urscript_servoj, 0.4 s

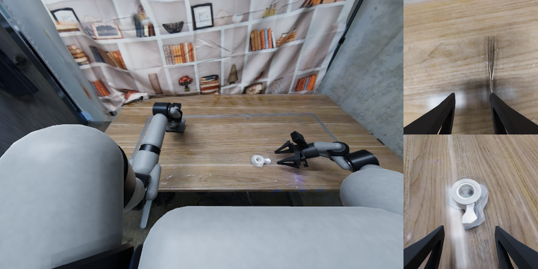R joints 22 60 20 -111 22 -2 -80, 427 -272 49, 14 80 -58, 98 -18 -1, 55. L joints -14 10 -4 -97 19 76 6, 614 190 37, 49 -5 -87, -11 -99 -1, 39. Torso joints 708. Base. Camera 65 58 560, 70 1 -71, 0 -100 0
servoj([0.3769, 1.0550, 0.3511, -1.9383, 0.3852, -0.0368, -1.3957]) # right
rq_move(100) # right
servoj([-0.2451, 0.1690, -0.0766, -1.6892, 0.3371, 1.3281, 0.1008]) # left
rq_move(145) # left
set_torso([0.708])
set_base([0.000, 0.000, 0.0000])

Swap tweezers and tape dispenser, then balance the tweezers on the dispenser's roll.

servoj([0.3338, 1.0725, 0.2715, -1.9093, 0.3851, -0.0771, -1.3675]) # right
rq_move(102) # right
servoj([-0.2489, 0.1234, -0.0698, -1.6572, 0.2851, 1.3301, 0.0759]) # left
set_base([0.000, 0.000, 0.0004])
